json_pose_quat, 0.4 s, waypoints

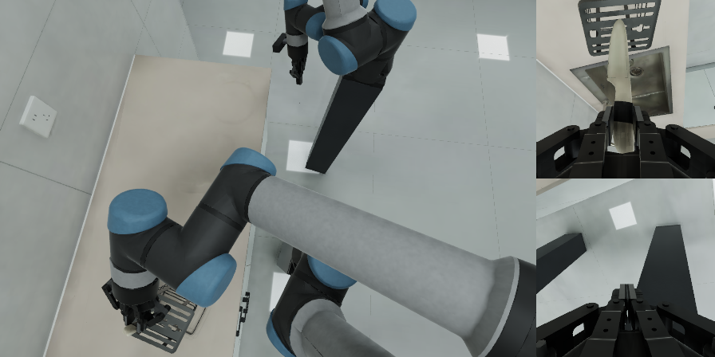R 221 -313 421, -23 29 -93, -14 -95 -27, 1. L 345 563 774, 6 69 -72, -99 11 3, 19. Camera 134 373 1371, 8 -26 -96, -95 -30 0
{"right": {"position": [0.221, -0.313, 0.421], "rotation": [0.142, -0.980, 0.053, 0.126], "gripper": 0.001}, "left": {"position": [0.345, 0.563, 0.774], "rotation": [0.267, -0.614, 0.696, 0.258], "gripper": 0.019}}

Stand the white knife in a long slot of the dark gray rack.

{"right": {"position": [0.221, -0.312, 0.421], "gripper": 0.000}, "left": {"position": [0.350, 0.565, 0.764], "rotation": [0.265, -0.612, 0.697, 0.264], "gripper": 0.000}}
